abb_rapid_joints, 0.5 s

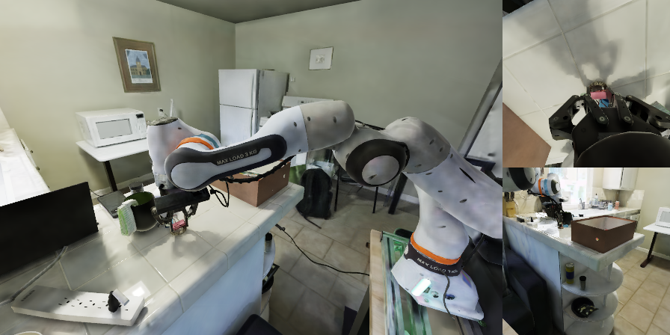R joints 31 53 -7 -52 1 108 55, 712 356 28, 8 -4 -100, 47 88 1, 42. Camera 262 676 471, 45 -79 -42, -86 -51 2
MoveAbsJ [31.3,53.4,-6.6,-52.2,0.7,108.3,55.0], vmax, fine, tool0;
g_MoveTo 41.8;

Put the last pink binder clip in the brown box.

MoveAbsJ [31.2,55.5,-6.8,-48.9,0.5,107.0,55.1], vmax, fine, tool0;
g_MoveTo 1.6;
